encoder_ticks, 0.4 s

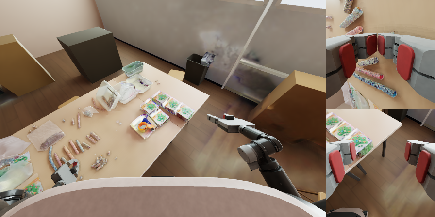R joints -105 91 -117 124 -26 -66 -157, 536 -398 326, 74 1 -67, 1 -100 -1, 105. L joints -80 -68 157 1 105 46 -126, 288 713 10, 60 37 -71, -61 -35 -71, 12. Torso joints 316. Base. Camera 80 -1 1007, 61 0 -79, 0 -100 0
849,3079,712,3459,1751,1298,258,105,1133,1275,3829,2063,3247,2575,611,12,316,0,0,2048

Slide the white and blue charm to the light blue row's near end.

849,3079,712,3459,1751,1298,258,105,1071,1210,3668,2142,3405,2561,615,12,316,0,0,2047
